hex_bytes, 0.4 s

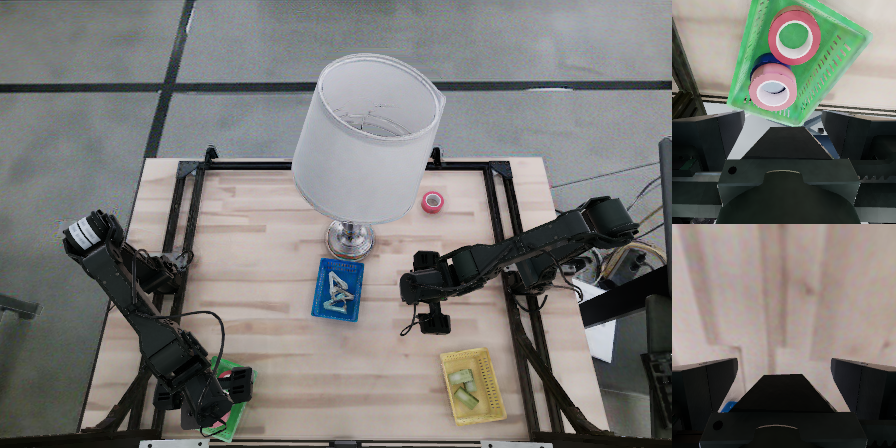R 188 976 256, -26 97 3, 2 3 -100, 79. L -268 938 26, 3 94 -33, 100 1 9, 78. Camera 1052, -1 91 42, 100 1 0

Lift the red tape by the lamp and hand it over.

7FE34C8AE7E882693100780080080080080080001A
